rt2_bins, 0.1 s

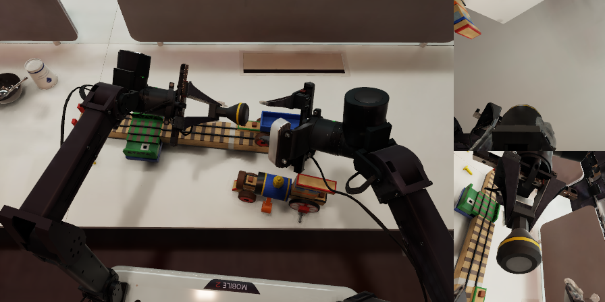R 332 -46 368, 39 84 -37, 64 3 77, 65. L 373 63 327, 5 -96 -26, 88 -8 46, 30. Camera 15 5 878, 43 4 -90, 8 -100 0

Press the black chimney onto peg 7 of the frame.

0 128 128 128 128 128 128 64 128 128 128 129 128 128 255
